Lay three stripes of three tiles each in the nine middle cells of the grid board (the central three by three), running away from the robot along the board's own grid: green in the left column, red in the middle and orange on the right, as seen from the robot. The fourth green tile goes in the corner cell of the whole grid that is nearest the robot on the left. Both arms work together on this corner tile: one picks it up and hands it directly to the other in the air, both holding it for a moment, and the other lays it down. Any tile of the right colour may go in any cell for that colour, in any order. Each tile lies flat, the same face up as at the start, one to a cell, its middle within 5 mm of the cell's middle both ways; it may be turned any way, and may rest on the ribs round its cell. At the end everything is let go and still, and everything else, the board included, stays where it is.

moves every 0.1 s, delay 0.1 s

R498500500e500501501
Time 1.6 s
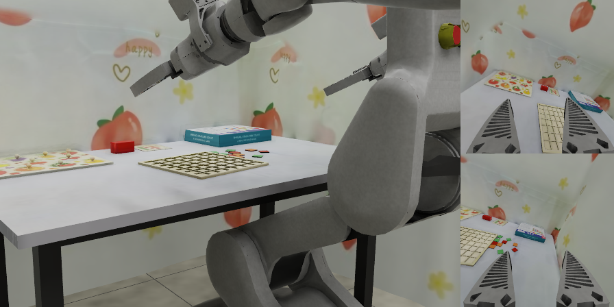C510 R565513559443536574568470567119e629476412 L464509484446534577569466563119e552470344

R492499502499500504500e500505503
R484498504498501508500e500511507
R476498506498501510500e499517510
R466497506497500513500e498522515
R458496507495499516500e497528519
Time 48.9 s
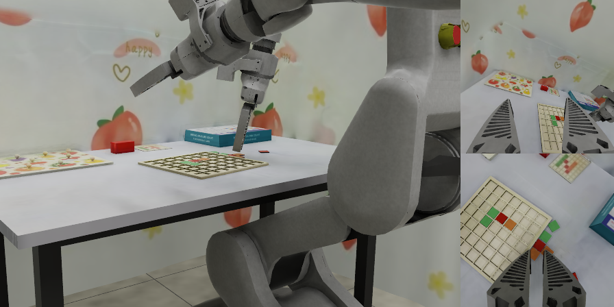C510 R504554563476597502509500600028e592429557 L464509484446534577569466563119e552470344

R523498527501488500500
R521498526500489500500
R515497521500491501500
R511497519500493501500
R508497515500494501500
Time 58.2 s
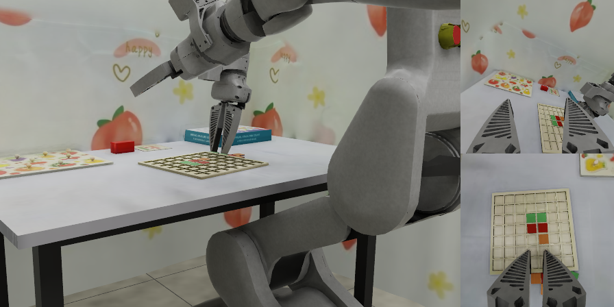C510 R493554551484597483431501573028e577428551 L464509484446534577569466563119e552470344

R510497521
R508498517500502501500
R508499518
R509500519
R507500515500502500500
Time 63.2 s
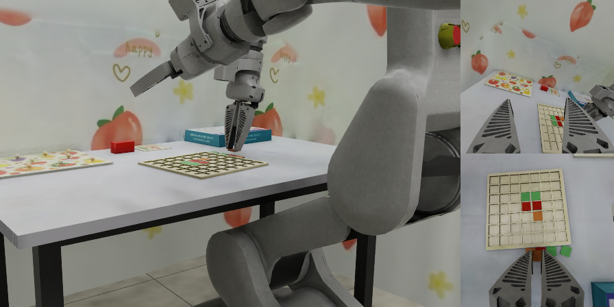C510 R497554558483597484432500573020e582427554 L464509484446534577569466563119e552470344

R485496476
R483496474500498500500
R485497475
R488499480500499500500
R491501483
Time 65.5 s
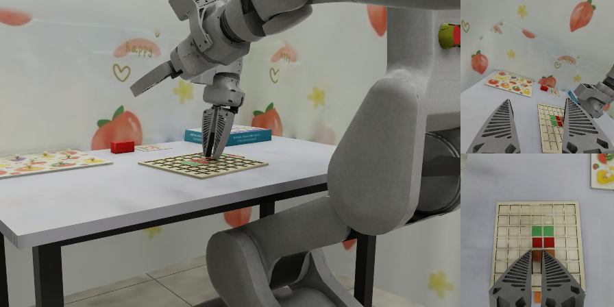C510 R486555540484597483428500569024e572429548 L464509484446534577569466563119e552470344

hold
R500500500500500500492
R500500500500500500491
R500500500500500500495
hold
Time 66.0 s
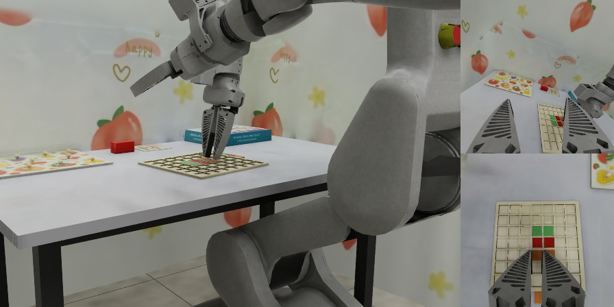C510 R486555540484597483428500569022e572429548 L464509484446534577569466563119e552470344

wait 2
R500496500500500500507
R500493500500500500507
R500492510499506501500
R499493519498512502500
R500495530499513502500
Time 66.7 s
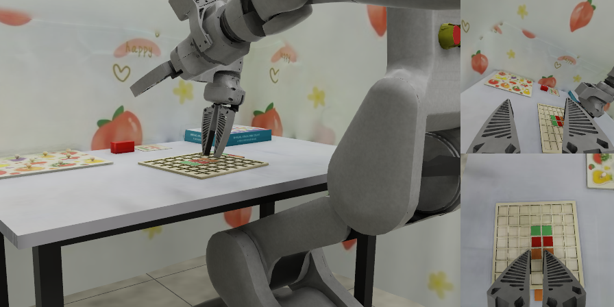C510 R486554543481597483433500574028e573429549 L464509484446534577569466563119e552470344

R500496536499512502500
R501498534498510501500
R502500534498510501500
R500501534498511502500
R501502531498510502500
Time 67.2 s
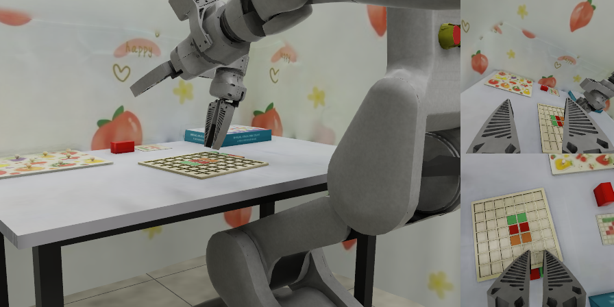C510 R486552560475596486448499585028e577431552 L464509484446534577569466563119e552470344

R502503526498508501500
R501503520498507501500
R501503516499505501500
R501502512499504501500
R501502510499504501500
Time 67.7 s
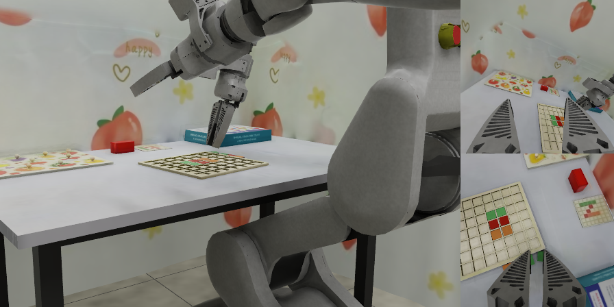C510 R486553571472595488457499590028e579435553 L464509484446534577569466563119e552470344

R501502508498503500500
R500501506499502500500
R499501504499502500500
R500501503
R500503501
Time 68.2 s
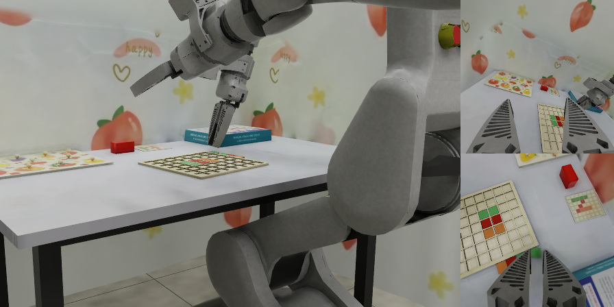C510 R486554575471595488461499592028e579437552 L464509484446534577569466563119e552470344

R500505498
R500505497
R500503498
hold
hold
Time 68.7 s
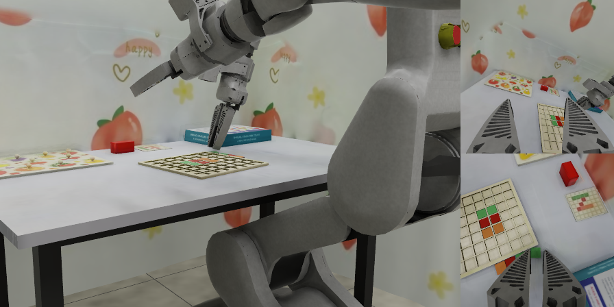C510 R487555575471595488461500592028e579439552 L464509484446534577569466563119e552470344

hold
R499502499
R500504499
R500505499
R500505499
R500504499
R500503500
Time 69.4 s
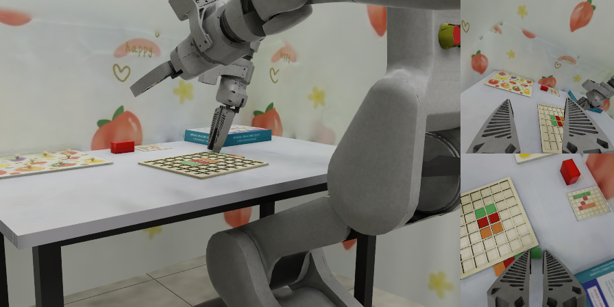C510 R487557575471595487461500592028e578440552 L464509484446534577569466563119e552470344

hold
hold
hold
hold
R500501500500500501486
R500501500500500501486
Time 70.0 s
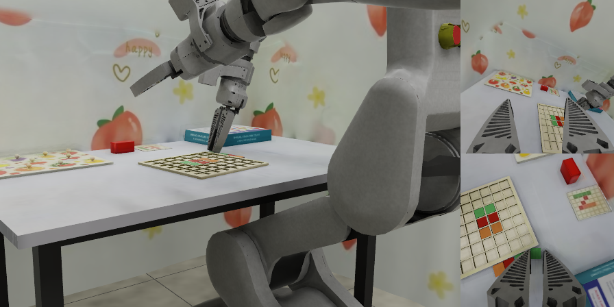C510 R486558575471595488461500592021e578440552 L464509484446534577569466563119e552470344

R500500500500500500493
R500500500500500500494
R500499500500500500494
R500499501500500500494
R500499501500500500505
R500492500
R500486499
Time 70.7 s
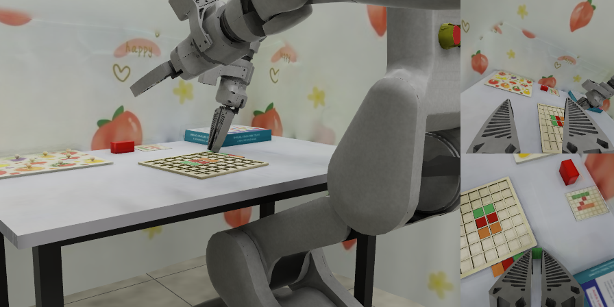C510 R486557575471595488460500592020e579439552 L464509484446534577569466563119e552470344

R499487491500496500500
R499491481500492500500
R498493471500490500500
R497493466500491500500
R496494465500492500500
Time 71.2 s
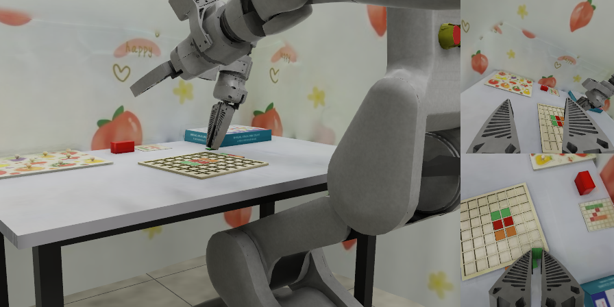C510 R486554564473595484450500587020e579434552 L464509484446534577569466563119e552470344

R496495464500493500500
R496495464501493501500
R497496463500493500500
R497496463500492500500
R496497464500492500500
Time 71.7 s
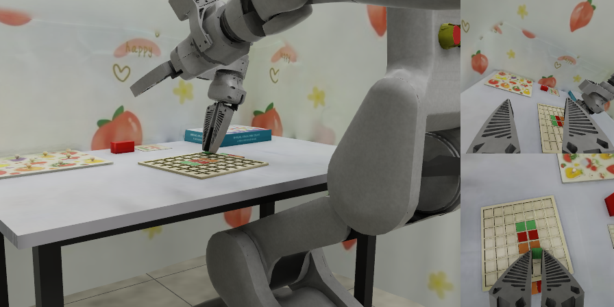C510 R484553545475595481439500579020e577430551 L464509484446534577569466563119e552470344

R496497465500493500500
R497498479500496500500
R499499482500497500500
R498499481501496500500
R498499480500496500500
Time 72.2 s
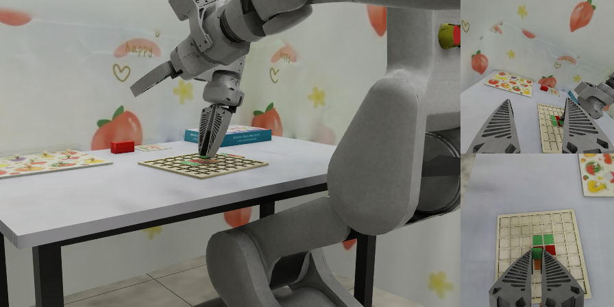C510 R483554533477595478432500573020e574428550 L464509484446534577569466563119e552470344

R498499485500497500500
R498499489
R498499490500498500500
R499499492
R500498493500498500500
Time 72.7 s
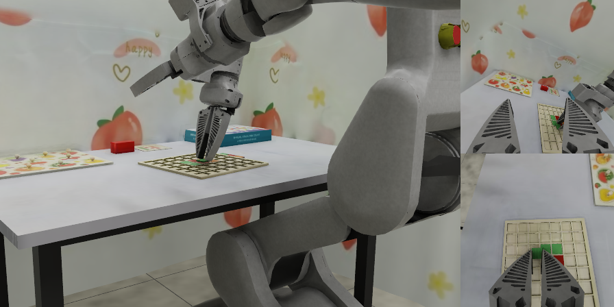C510 R482554527477595477429500570020e572428549 L464509484446534577569466563119e552470344

R500499493
R499499495
R498500497
R499502499
R499502499
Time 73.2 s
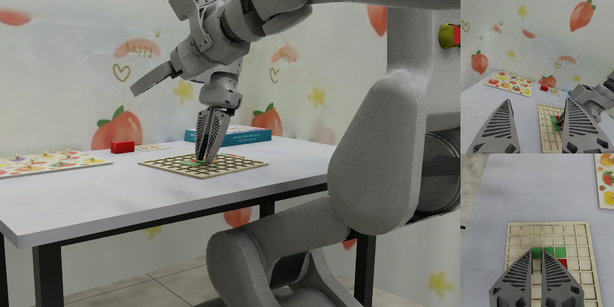C510 R483555525478595477428500569020e572428548 L464509484446534577569466563119e552470344

hold
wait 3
R500501501
R500501500
R500501500500500500514
hold
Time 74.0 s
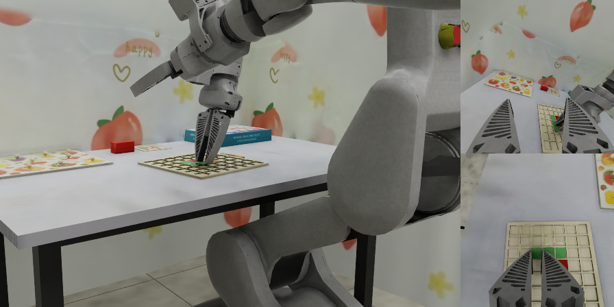C510 R482555525478595477428500570024e571429548 L464509484446534577569466563119e552470344

hold
R500500500500500500492
R500500500500500500491
R500500500500500500495
hold
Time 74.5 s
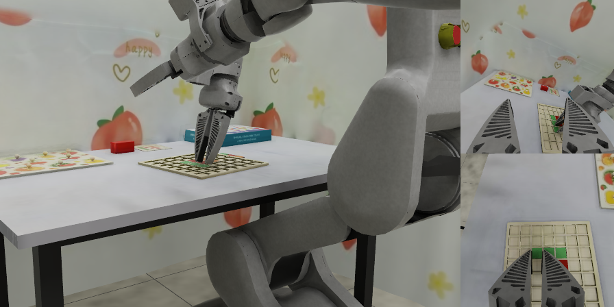C510 R482555525478595477428500570022e572429548 L464509484446534577569466563119e552470344

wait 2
R500496500500500500507
R500493500500500500507
R504492510
R508493520
R510496530501501500500
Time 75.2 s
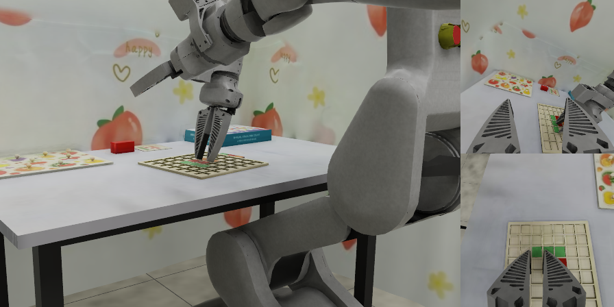C510 R484554528478595477428500569028e573428549 L464509484446534577569466563119e552470344

R510496535
R512496537
R512496537
R511497537501501500500
R510498535
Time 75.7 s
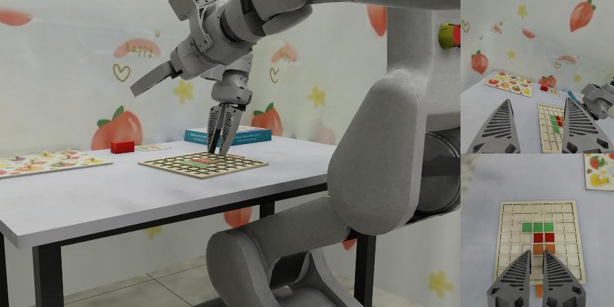C510 R490553545478595478429500570028e579428552 L464509484446534577569466563119e552470344

R507499522
R507501518
R508502518
R508502519
R506502515
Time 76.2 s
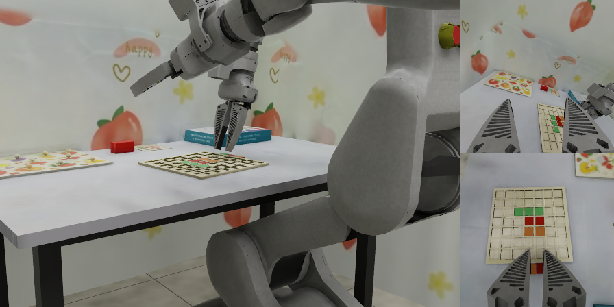C510 R494553556478595479429499570028e583429554 L464509484446534577569466563119e552470344

R506503512
R505502509
R504502507
R504501506
R504501506
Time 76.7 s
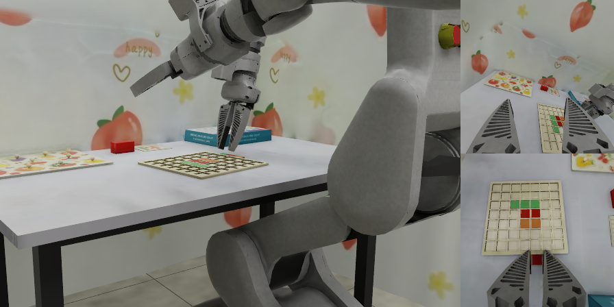C510 R495554560478595479429499570028e584430554 L464509484446534577569466563119e552470344

R503501504
R503503502
R503505500
R502506500
R501504501
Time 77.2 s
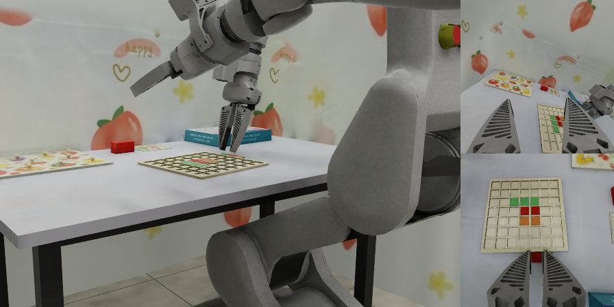C510 R496555561478595479429499570028e584431555 L464509484446534577569466563119e552470344

hold
hold
hold
hold
R502501499500500499478
R502501499500500499478
